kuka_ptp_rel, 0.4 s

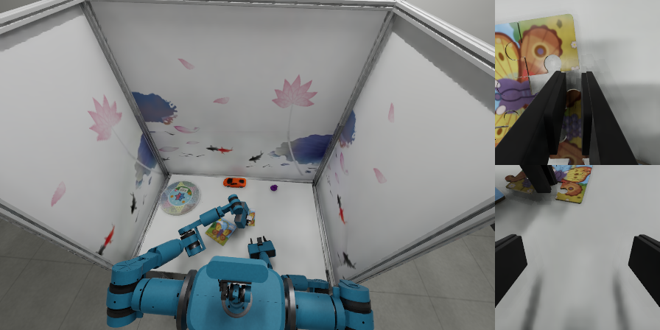R joints 115 -88 2 110 -24 -94 -109, 374 -73 59, 76 19 -63, 25 -97 1, 72. L joints -127 -106 148 -71 -33 90 35, 489 6 27, -3 -26 -96, -99 12 -1, 10. Camera -83 -29 1294, 65 4 -76, 8 -100 1

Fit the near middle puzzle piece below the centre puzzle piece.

L: PTP_REL {A1 -0.68, A2 -1.14, A3 -0.09, A4 2.56, A5 0.19, A6 -1.43, A7 -0.44}
L: GRIP(5.1)
